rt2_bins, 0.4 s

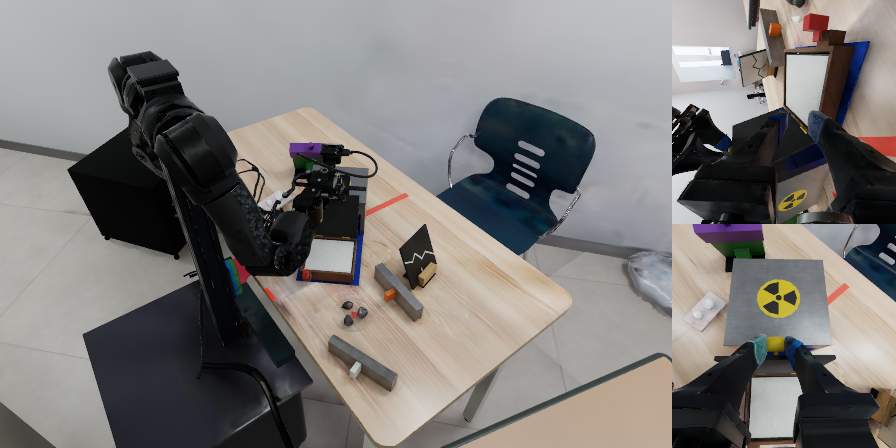R 339 -12 166, 49 58 -65, 76 -65 0, 18. L 211 -38 78, 61 -68 -40, -32 26 -91, 22. Camera -124 -718 825, 41 61 -68, 83 -56 0

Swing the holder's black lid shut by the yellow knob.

0 110 107 134 133 124 128 255 128 128 128 128 128 128 195
